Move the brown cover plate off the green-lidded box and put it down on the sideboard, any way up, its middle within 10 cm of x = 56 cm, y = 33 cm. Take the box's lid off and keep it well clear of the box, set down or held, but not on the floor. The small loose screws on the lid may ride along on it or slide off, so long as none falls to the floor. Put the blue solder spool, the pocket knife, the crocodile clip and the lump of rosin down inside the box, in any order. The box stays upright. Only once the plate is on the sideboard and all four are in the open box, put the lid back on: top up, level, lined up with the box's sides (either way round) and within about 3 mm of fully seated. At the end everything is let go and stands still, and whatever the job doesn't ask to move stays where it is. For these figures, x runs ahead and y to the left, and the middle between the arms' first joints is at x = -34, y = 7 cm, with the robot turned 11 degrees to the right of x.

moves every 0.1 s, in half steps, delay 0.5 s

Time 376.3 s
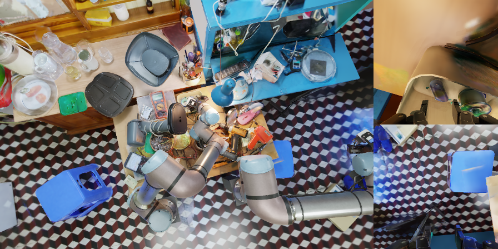C580 R696752270511597524401513495037 L512838351471578555418509443037

L565468417513486458500
L595484412519488451500
L624496408526490447500
L642498411527490445500
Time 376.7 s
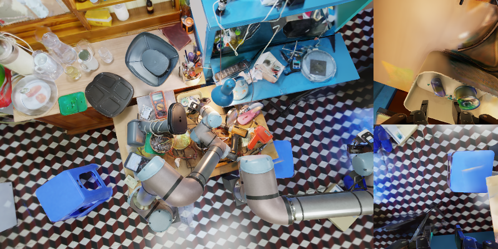C580 R696752270511597524401513495037 L515830345473579554420513442037

L651496414527490445500
L638490416519486449500
L621486417512480452500
L591486419501472454500
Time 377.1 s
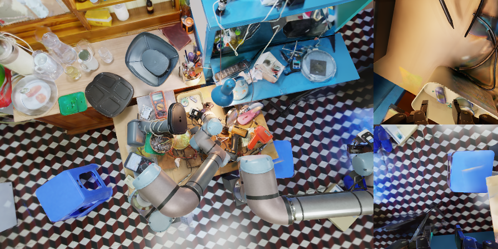C580 R696752270511597524401513495037 L523826335483580557427529438037

L565486422492464456500
L542492415480450454500
L526498406470440453500
L520500398461428449500
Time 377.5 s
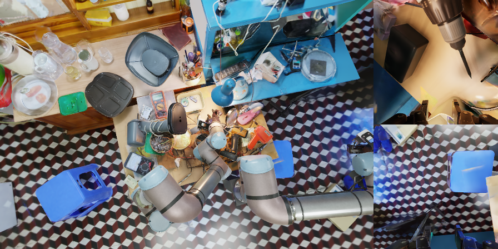C580 R696752270511597524401513495037 L540826325498576565439550439037

L520498393455420442500
L525496403452420444500
L530492415452422446500
L535502431454430453500
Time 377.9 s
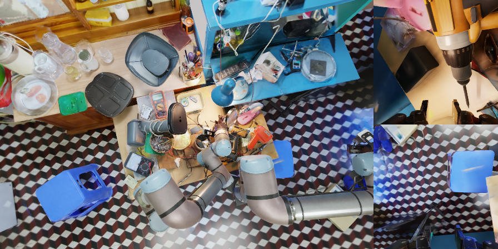C580 R696752270511597524401513495037 L549825315503577563459559431037

L540512445456438458500
L537530453460446465500
L537544459466452469500
L528540471473466477500
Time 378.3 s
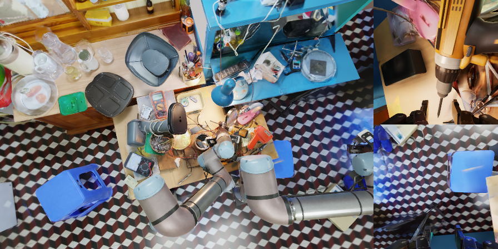C580 R696752270511597524401513495037 L552825303504587550496550414037

L518530480483478487500
L511516491490488493500
L506508495495494496500
L502502499
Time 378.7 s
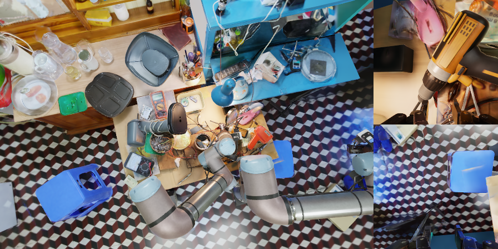C580 R696752270511597524401513495037 L557827296509593535527531409037

hold
hold
hold
hold
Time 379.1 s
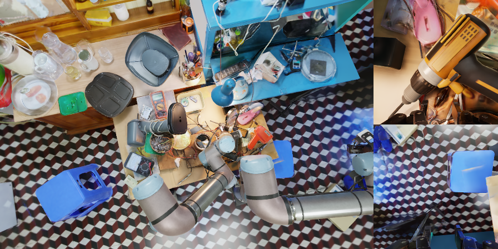C580 R696752270511597524401513495037 L559831293512595528540521411037

L503522505
L505544512
L507560517
L509570519
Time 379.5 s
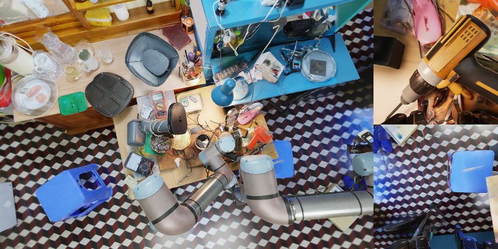C580 R696752270511597524401513495037 L559831292513595527541520411037

L506560516
L505546512
L504530507
L503516505
L501508502
hold
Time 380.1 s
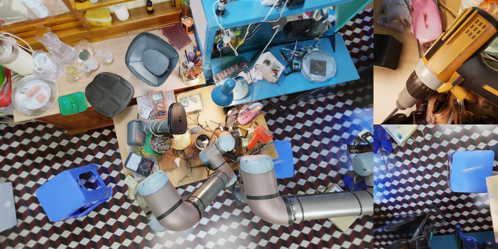C580 R696752270511597524401513495037 L560837294513595527541520411037

hold
L500500500500500500462
L500500500500500500462
L500500500500500500462
